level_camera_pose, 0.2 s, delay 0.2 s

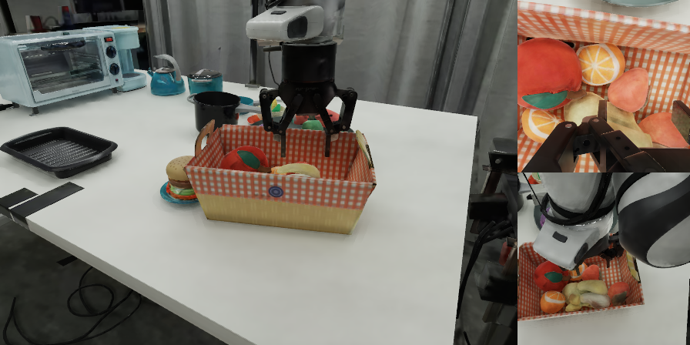R 71 223 488, 2 100 -2, 100 -2 -5, 64. Camera 316, 0 47 88, 100 1 0
R518556372502600498600498495064

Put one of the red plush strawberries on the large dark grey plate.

R517567372502600499600498493060
